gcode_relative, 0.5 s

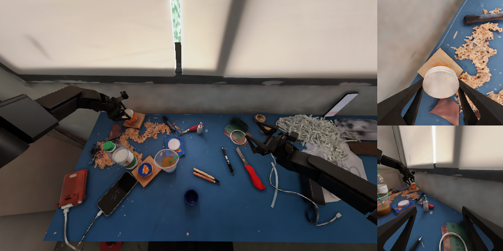R 446 -254 179, 71 70 8, 71 -71 0, 87. L 603 348 82, 22 -38 -90, -86 -50 1, 63. Base. Camera 216 24 614, 51 -2 -86, -1 -100 1

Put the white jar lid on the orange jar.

T1 G91 G1 X0.0 Y0.0 Z0.0 A0.0 B0.0 C0.0 S87.7
T2 G91 G1 X3.8 Y-5.3 Z-3.2 A7.6 B4.0 C0.2 S22.0
